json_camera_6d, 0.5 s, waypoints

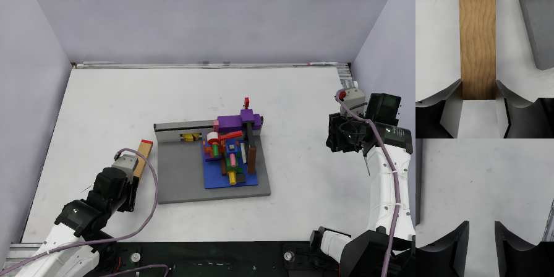R 359 6 872, -13 -14 98, 98 -17 10, 31. L -243 168 927, 10 -19 98, 97 22 -6, 38. Camera 954, 0 -52 -86
{"right": {"position": [0.359, 0.006, 0.872], "rotation": [-0.153, -0.975, -0.160, 0.980, -0.170, 0.101], "gripper": 0.031}, "left": {"position": [-0.243, 0.168, 0.927], "rotation": [0.202, -0.956, -0.212, 0.974, 0.218, -0.056], "gripper": 0.038}}

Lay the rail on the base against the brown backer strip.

{"right": {"position": [0.359, 0.006, 0.871], "rotation": [-0.153, -0.975, -0.160, 0.980, -0.170, 0.101], "gripper": 0.032}, "left": {"position": [-0.085, 0.221, 0.843], "rotation": [0.158, -0.977, -0.140, 0.985, 0.146, 0.090], "gripper": 0.000}}
